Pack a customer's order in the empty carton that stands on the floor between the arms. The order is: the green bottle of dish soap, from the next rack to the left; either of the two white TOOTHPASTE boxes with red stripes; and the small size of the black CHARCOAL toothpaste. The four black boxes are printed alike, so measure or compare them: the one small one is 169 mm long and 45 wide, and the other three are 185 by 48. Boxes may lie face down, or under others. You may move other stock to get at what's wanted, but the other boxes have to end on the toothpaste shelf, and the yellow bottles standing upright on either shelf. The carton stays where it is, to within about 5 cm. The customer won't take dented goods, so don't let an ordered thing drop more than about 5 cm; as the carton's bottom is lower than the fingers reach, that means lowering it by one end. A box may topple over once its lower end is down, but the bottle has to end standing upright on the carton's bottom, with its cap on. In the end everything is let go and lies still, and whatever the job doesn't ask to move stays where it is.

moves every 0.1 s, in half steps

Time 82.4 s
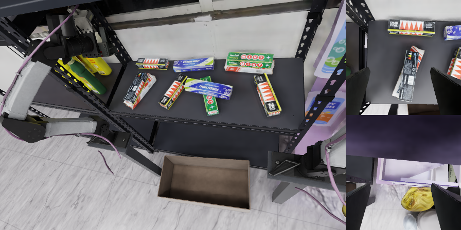C555 R631629306521554582597498477087 L394610410521556580597500475087

L500520482
L499540463
L496552450
L490548449505494497500
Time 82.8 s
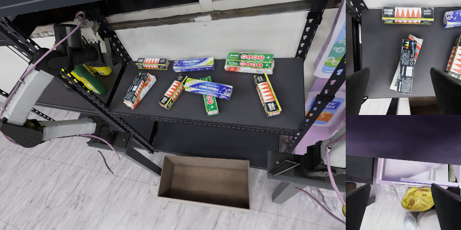C555 R631629306521554582597498477087 L395619403523559577596501471087

L487542456507492496500
L484546461507490496495
L483550463507490496495
L482552465507490496500
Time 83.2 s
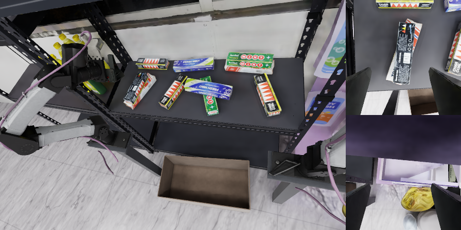C555 R631629306521554582597498477087 L394629393524559577595501469083

L480552468507492496500
L480556470507494496500
L481554472507496496500
L484550475507496496495
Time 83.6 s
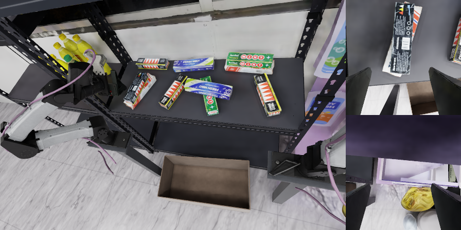C555 R631629306521554582597498477087 L392640386528558577594500466082

L483544481505496497495
L484538485505494497500
L483530490505494497500
L486520495506494499500
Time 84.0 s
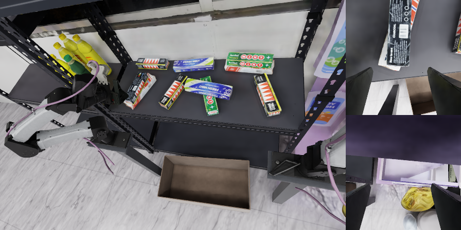C555 R631629306521554582597498477087 L391648382530558576593499464079

L487514499504492499500
L489512498504494499500
L489512498504494499500
L490510500505496497500
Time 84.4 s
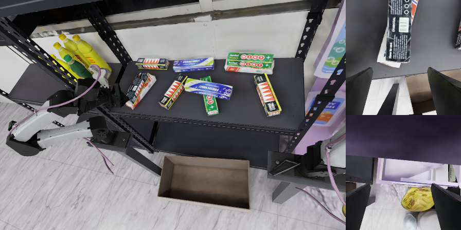C555 R631629306521554582597498477087 L390651381530558576593499463079

L490510500505494497500
L490510500506496499500
L490508502504496499500
L491502504506494499500
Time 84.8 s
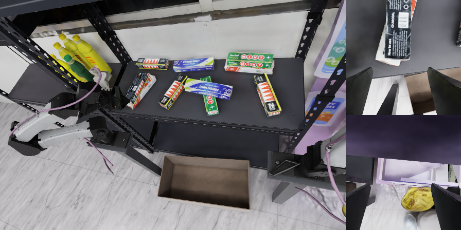C555 R631629306521554582597498477087 L390654380531558575593499463079

L491496506504494499500
L491496506504494499500
L494494508504494499500
L493494506504494499500
L493494506504494501500
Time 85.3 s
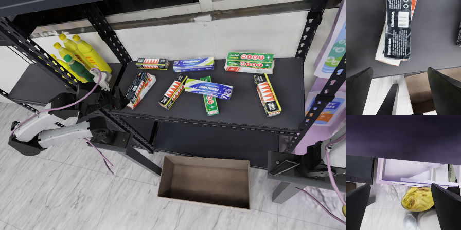C555 R631629306521554582597498477087 L390654380531558575593498463079

L493494506504494501500
L494494508506494501500
L494494508506494499500
L494494508504494501500
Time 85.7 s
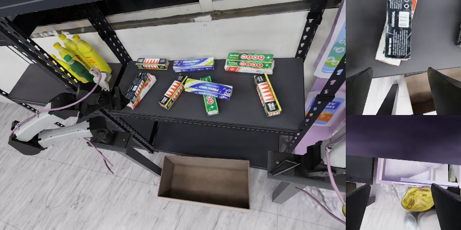C555 R631629306521554582597498477087 L390654380531557576593499463079

L494494508504494501500
L494494508504496501500
L494494508504494501500
L494494508504496501500
L494494508504496499500
L496494507
L495494505
L497494505
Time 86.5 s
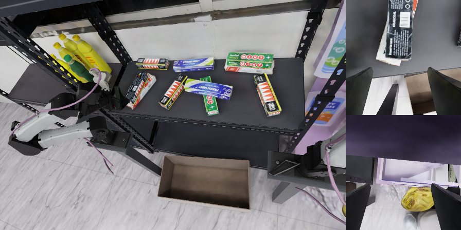C555 R631629306521554582597498477087 L390654380531557576593499463079

L497494505
L497494505
L497494505
L497494505
L497494505
L497494505
L497496505
L501516512
L505536521
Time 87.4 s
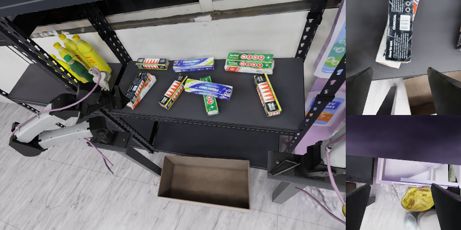C555 R631629306521554582597498477087 L390654381531556577593497464079

L503552522
L506558517497504507500
L509550510496506507500
L508542508495508505500
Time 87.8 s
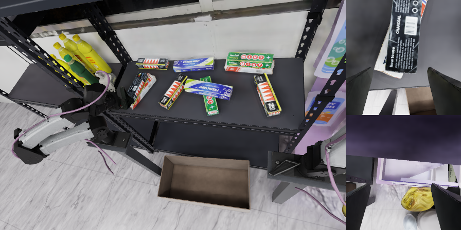C555 R631629306521554582597498477087 L390662386528554579595498468079

L506538507495508505500
L506538507497508505500
L506530501497508503500
L506522499495506503500
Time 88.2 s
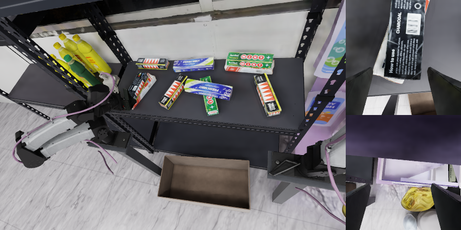C555 R631629306521554582597498477087 L391667387528555579595499467079

L506512499496506501500
L506508499
L505508497496504501460
L505506497498504500460
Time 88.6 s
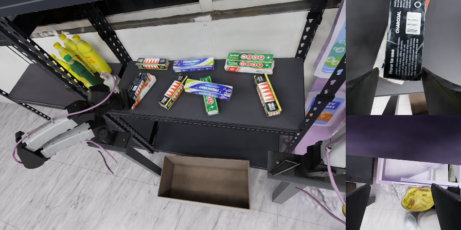C555 R631629306521554582597498477087 L391667387528555579594500467053

L505504497498504500460
L505506497498504500460
L503504497498502500460
L503504497498502500460
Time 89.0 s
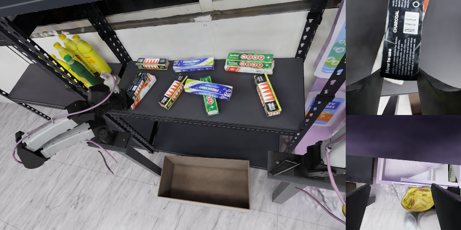C555 R631629306521554582597498477087 L391667387528555579594499467046

L503480497
L503456497
L504426499
L509400502
L516392507504502491490
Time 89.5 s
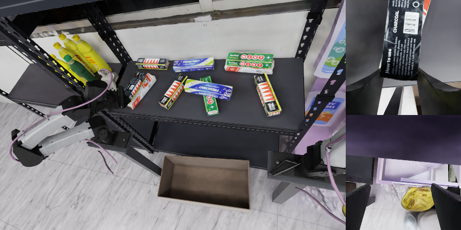C555 R631629306521554582597498477087 L389661386525559576594503466046

L518392508507502488490
L516424507505502488490
L514450505504502491490
L511464504504502491490
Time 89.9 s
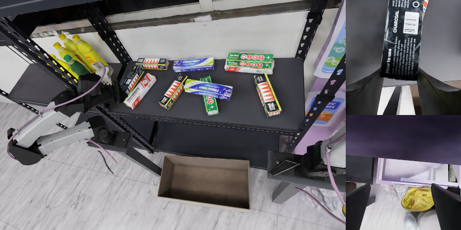C555 R631629306521554582597498477087 L390653387526558577594502466046

L513466503504502493490
L513466503504502491490
L511466504504500491490
L509464504504502491490
L510464506504500491490
L512464505506502490490
L512464505506502490490
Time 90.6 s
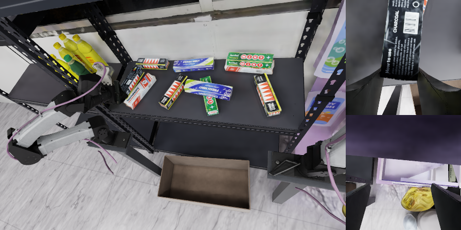C555 R631629306521554582597498477087 L390654386527559576594502466046

L512464505506500490490
L512464505506500490490
L510464506506500490490
L510464506506500492490
L510464506506500492490
L510464506506500490490
L510464506506500490490
L510464506506500492490
L510464506506500492490
L510464506506500492490
L510464506506500490490
L510464506506500490490
L510464506506500492490
L510464506506500492490
L508464506506500492490
L529462491501508494490
L548462476495518497490
L567458462491524498490
L572456456491524498490
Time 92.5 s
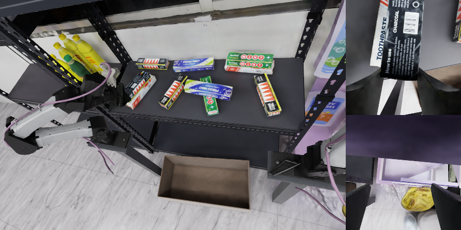C555 R631629306521554582597498477087 L397654380533566568588505452046

L565454462495518495490
L562454459494516493490
L563454452494516493490
L568456447494518493490
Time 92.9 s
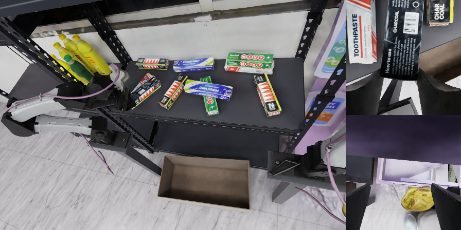C555 R631629306521554582597498477087 L406652370540572557578506438046

L566460441495516495490
L561464438495516495490
L561466436495516495490
L549464456496508491490
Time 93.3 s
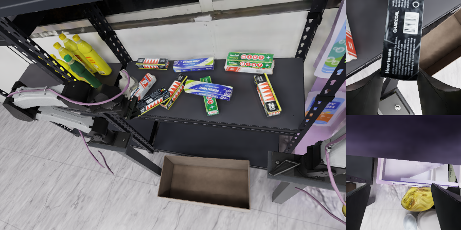C555 R631629306521554582597498477087 L414652359543577548568508427046

L544472453497508495490
L543480440495510497490
L548486427496516499490
L540482445495510495490
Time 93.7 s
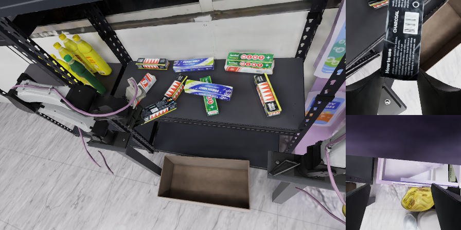C555 R631629306521554582597498477087 L418653349543580542559510420046

L536490444495508497490
L534500436494508499490
L535512424495512503490
L531506441494508501490
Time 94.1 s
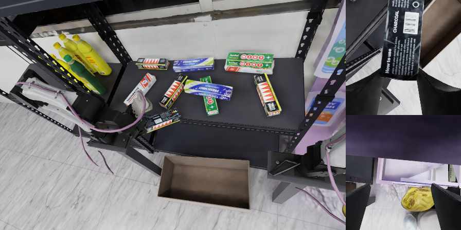C555 R631629306521554582597498477087 L420658340541583538552514416046

L534514443492508500490
L536524442492508502490
L534538434494510508490
L524528447495508505490
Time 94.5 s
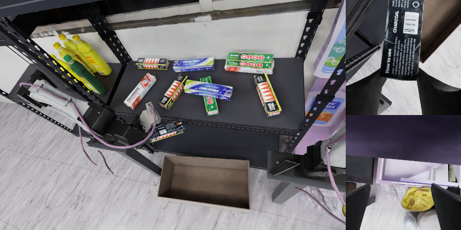C555 R631629306521554582597498477087 L423666332536586535545517412046

L526534453495508503490
L529542456495508505490
L525562459497510513490
L515550468499508513490
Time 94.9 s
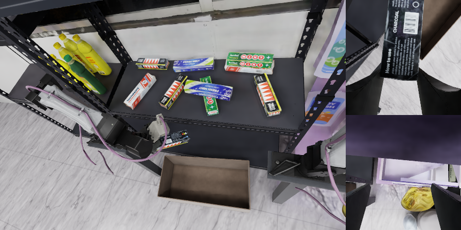C555 R631629306521554582597498477087 L425675326533589533541518411046

L512552474498510511490
L513562476499512513490
L509578479500514516490
L497566488502512518490
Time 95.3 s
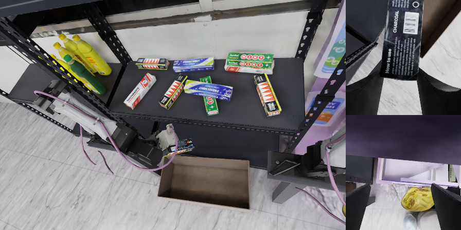C555 R631629306521554582597498477087 L428684323530590531536519409046

L496566491500512518490
L500570492500514516490
L498586492499516521490
L491566498500512518490
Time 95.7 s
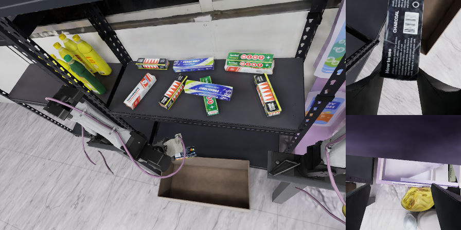C555 R631629306521554582597498477087 L428698321523593529527522406046

L492568502500512518490
L498572500500512516490
L498586500498514519490
L496564499498510517490
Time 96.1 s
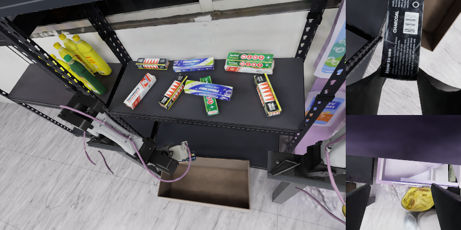C555 R631629306521554582597498477087 L426710322515595528519525405046

L503562495495512514490
L512568489495512512490
L513582487495514514490
L510562489495512512490
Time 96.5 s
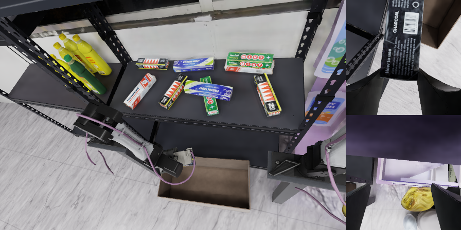C555 R631629306521554582597498477087 L425722321509596527511526404046

L510562489494512510490
L513570487492512510490
L513584485493514512490
L505566488493512512490
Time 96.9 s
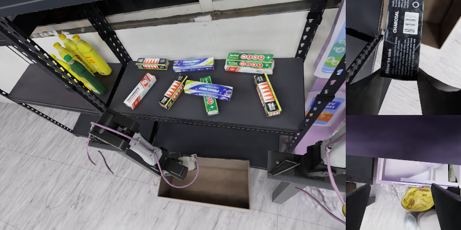C555 R631629306521554582597498477087 L424734321505597525503525403046

L504566489492512510490
L507572488490514509490
L507586486490516511490
L498566492493512512490
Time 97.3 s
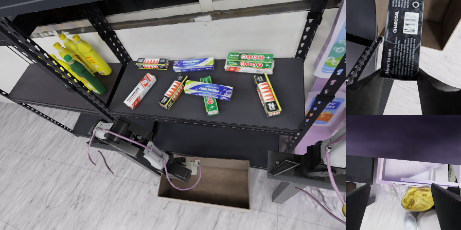C555 R631629306521554582597498477087 L424746320502597522495522403046

L496568493492514510490
L500574490490514509490
L500588490488516509490
L492568494490514511490
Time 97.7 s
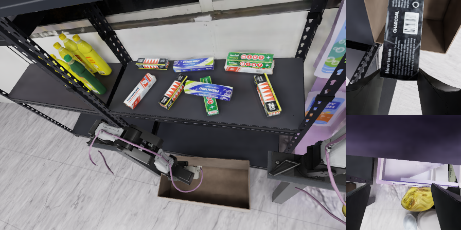C555 R631629306521554582597498477087 L423758319499598519487519403046

L489568496490514511490
L492574494488516509490
L492588492485518508490
L485568495488516509490
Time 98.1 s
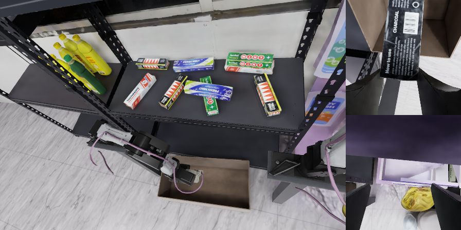C555 R631629306521554582597498477087 L421769319497599516479515403046

L481568498488516509490
L485574497485516508490
L486588495485518508490
L481568498488514509490
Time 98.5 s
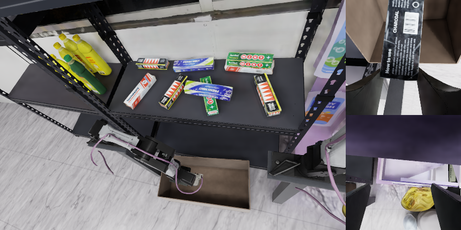C555 R631629306521554582597498477087 L418781320494599512470510405046

L477568499487514507490
L481574498487514505490
L483586498487514505490
L480566501489510507490
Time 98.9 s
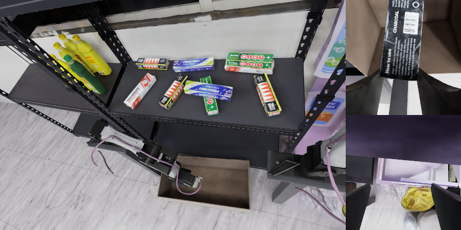C555 R631629306521554582597498477087 L416791320494599510464507407046

L476566502489508507490
L479566499488508503490
L483568498488506503490
L478558501491506504490
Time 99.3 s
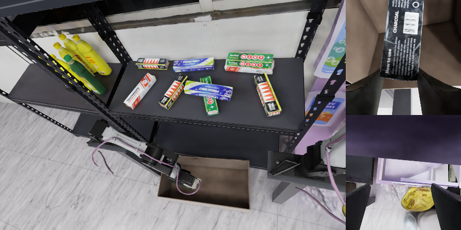C555 R631629306521554582597498477087 L413803322493599508459504409046

L482542500493504504490
L484534500493502504490
L489530496493500504490
L489530496493500504490
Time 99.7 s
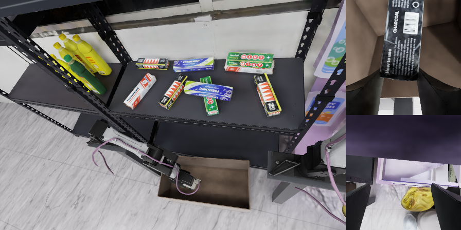C555 R631629306521554582597498477087 L411808322493600507458503409046

L487526497493500504490
L483524498495500503490
L482524500495500503490
L482524500495500505490
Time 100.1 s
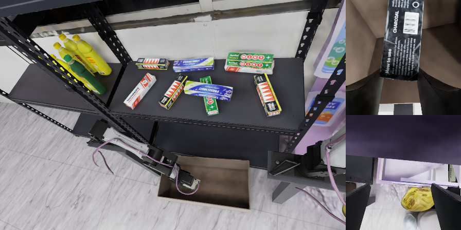C555 R631629306521554582597498477087 L410811323493600506458503409046

L485522499495500503490
L491516496495500503490
L491510496495498503490
L493508496495498503490
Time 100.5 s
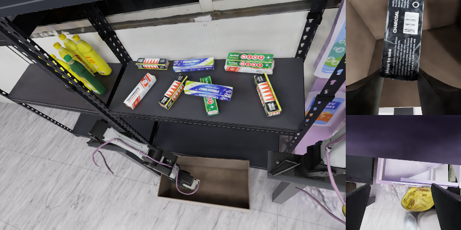C555 R631629306521554582597498477087 L410812323494600506457503410046

L491506496495498503490
L491506496495498503490
L489506496495498505490
L489506496495498505490
L491506496495498503490
L492508494495498503490
L491506496495498503490
L491506496495498503490
L489506496495498505490
L489506496495498505490
L491506496495498503490
L493506496495498503490
L491506496495498503490
L489506496495498505490
L489506496495498505490
L491506496495498503490
L493506496495498503490
L491506496495498503490
L489506496495498503490
L489506496495498505490
L489506496495498505490
L491506496495498503490
L491506496495498503508
L489506496495498505500
L489506496495498505500
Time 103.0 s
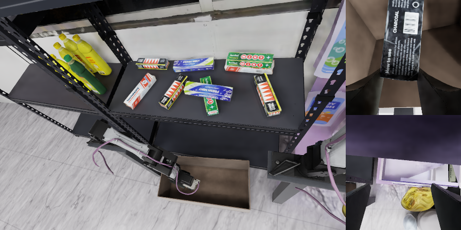C555 R631629306521554582597498477087 L410812323494600506457503410046

L491506496495498503500
L491506496495498503500
L491506496495498503500
L489506496495498505500
L489506496495498505500
L491506496495498503500
L491506496495498503500
L489506496495498505509
L489506496495498505500
L491506496495498503500
L491506496495498503500
L491506496495498503500
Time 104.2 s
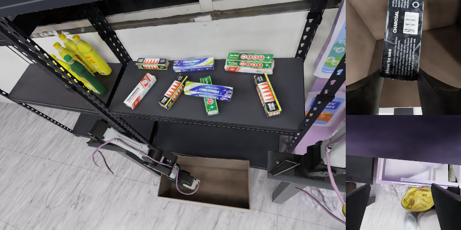C555 R631629306521554582597498477087 L410812323494600506457503410046

L489506496495498505527
L489506496495498505527
L491506496495498503516
L491506496495498503500
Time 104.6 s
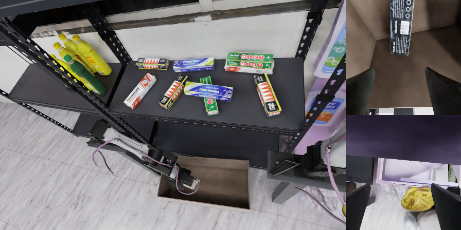C555 R631629306521554582597498477087 L410812323494600506457503410073

L489506496495498503500
L489506496495498505500
L496478493495498505500
L507448488495496505500
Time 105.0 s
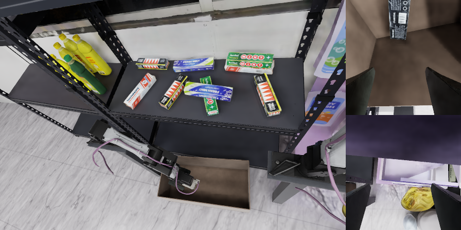C555 R631629306521554582597498477087 L407811324491599507457503410073

L523406486497492505500
L554378475496486499500
L568362474499478496500
L559358480501472496500
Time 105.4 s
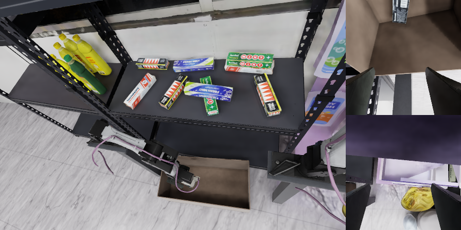C555 R631629306521554582597498477087 L412791323489599508462503408073

L540360495504466499500
L524362507508462500500
L521364511510460498500
L525362509509460496500
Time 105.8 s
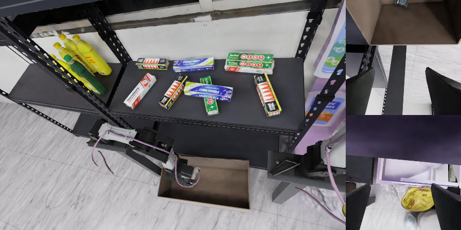C555 R631629306521554582597498477087 L414768324485598511478507403073

L527360508508462492500
L525360509507464488500
L519360512507464486500
L511362514507464486500
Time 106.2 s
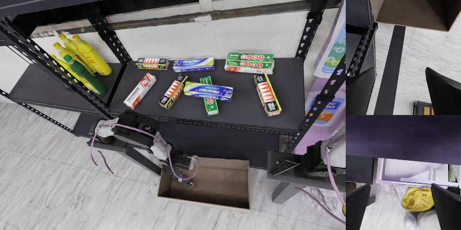C555 R631629306521554582597498477087 L416744327487598513494512401073

L508366517507464484506
L505368519505464485505
L501372522505464485500
L498374525505464485500
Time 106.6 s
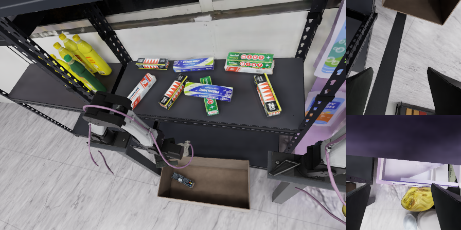C555 R631629306521554582597498477087 L415721330491599514511515402078

L497378531504464483500
L495382538504464483500
L497386548504464481500
L494388555501466479500
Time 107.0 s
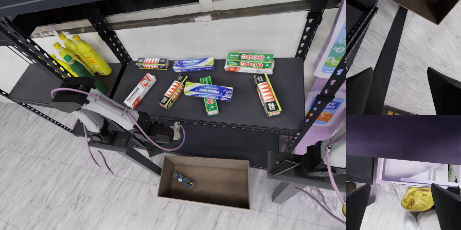C555 R631629306521554582597498477087 L414700337496599514529514406078

L495390567501466477506
L493392576500468475506
L485398584502472473500
L478402589502478473500
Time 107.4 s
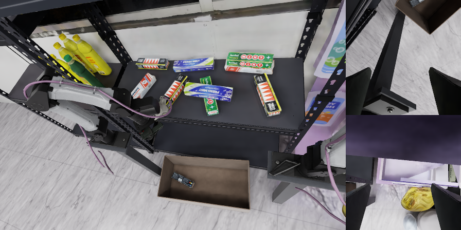C555 R631629306521554582597498477087 L412681351508599514550508414083

L466410592505480470500
L458416590508484471500
L454432577510488471500
L453450562509492475500
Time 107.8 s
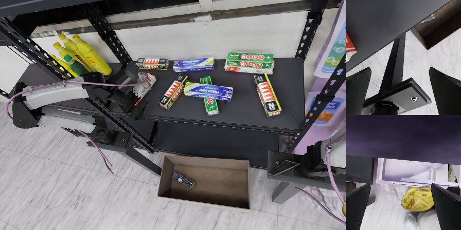C555 R631629306521554582597498477087 L404667367522595524565504424083

L463468542506498482500
L455482535508498482500
L449486537509496479500
L465490525508498484500
